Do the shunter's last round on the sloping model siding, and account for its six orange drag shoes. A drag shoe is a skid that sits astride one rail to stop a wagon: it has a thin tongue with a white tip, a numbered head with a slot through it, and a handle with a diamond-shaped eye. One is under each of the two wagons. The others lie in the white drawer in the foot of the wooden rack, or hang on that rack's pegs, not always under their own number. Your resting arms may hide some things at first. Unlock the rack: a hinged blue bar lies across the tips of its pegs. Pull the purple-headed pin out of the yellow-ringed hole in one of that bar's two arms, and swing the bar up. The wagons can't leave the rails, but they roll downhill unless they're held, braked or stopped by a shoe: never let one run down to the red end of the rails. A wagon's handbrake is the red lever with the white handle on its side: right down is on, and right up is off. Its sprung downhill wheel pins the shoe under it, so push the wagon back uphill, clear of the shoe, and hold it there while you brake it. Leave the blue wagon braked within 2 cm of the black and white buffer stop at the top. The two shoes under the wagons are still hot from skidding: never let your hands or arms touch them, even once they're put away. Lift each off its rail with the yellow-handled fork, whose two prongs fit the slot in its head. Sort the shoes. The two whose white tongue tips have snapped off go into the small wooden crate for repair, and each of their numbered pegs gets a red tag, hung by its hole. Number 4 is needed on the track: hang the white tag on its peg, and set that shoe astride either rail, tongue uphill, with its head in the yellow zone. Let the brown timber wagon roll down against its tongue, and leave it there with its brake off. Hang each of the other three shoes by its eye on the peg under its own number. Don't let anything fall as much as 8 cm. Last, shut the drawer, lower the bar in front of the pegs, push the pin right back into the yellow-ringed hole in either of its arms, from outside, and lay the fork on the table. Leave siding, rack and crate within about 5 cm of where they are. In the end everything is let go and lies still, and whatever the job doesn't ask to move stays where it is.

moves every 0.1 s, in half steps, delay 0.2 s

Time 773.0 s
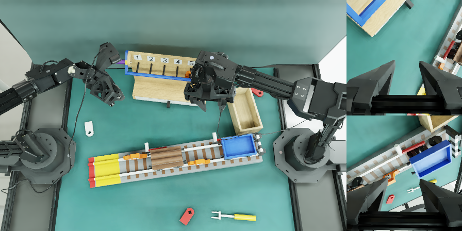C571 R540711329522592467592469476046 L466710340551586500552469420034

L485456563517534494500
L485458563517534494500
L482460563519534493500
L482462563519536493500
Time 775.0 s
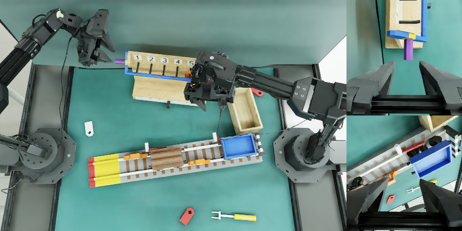C571 R540711329522592467592469476046 L459703366554584493492497400034

L505496497
L505496497
L506494499
L504496500
L503496498
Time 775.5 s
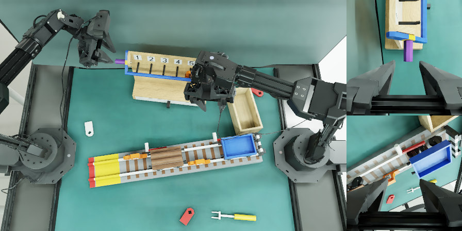C571 R540711329522592467592469476046 L459703366555583493492497400034

hold
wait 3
L506508499
L512514497
L514520496499500498500
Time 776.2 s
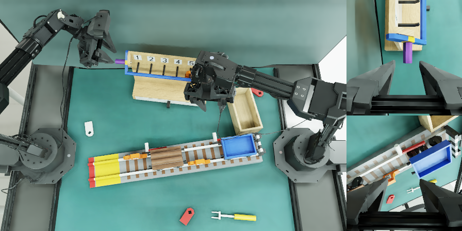C571 R540711329522592467592469476046 L460703366556583493492497400034

L510516496
L506516499
L506518499
L507520500
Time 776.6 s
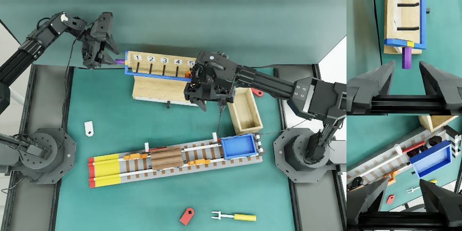C571 R540711329522592467592469476046 L462705365556582492492496400034

L509520499
L509518499
L504514500
L502510499
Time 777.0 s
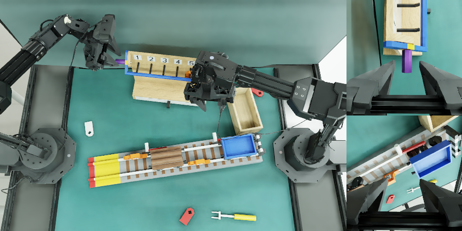C571 R540711329522592467592469476046 L464707365556582492492496400034

L498508501
L500506500
L500506500
L498506501
L497506499
hold
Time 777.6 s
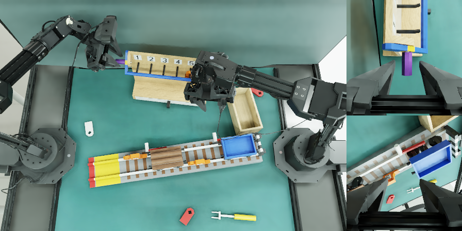C571 R540711329522592467592469476046 L464708365556582492492496400034

hold
hold
hold
L500500500500500500466
L500498500500500500466
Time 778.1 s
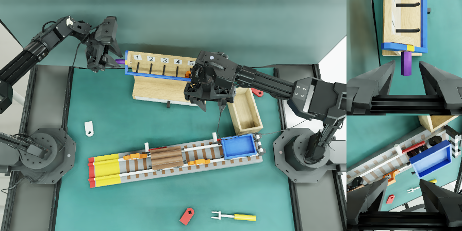C571 R540711329522592467592469476046 L464708365556582492491496400034

L500500500500500500479
L500500500500500500487
L500498500500500500487
L500498500500500500487
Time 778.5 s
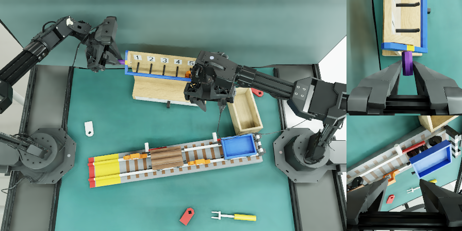C571 R540711329522592467592469476046 L464708365556582492491496400014

L489498502
L477498505
L467498504
L463498504
L460498504
L461496505
L459494506
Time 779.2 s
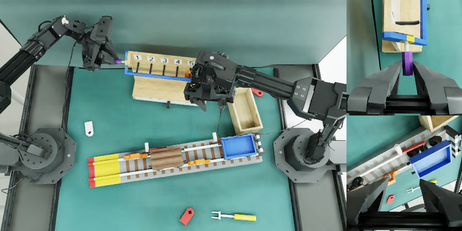C571 R540711329522592467592469476046 L459709365556582491491495401014

L463490504
L465512505
L471532506
L478554507
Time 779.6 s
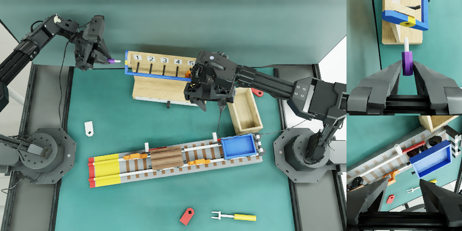C571 R540711329522592467592469476046 L452711366556582491491495401014

L487570510501498502490
L490582511
L493558507
L493560507
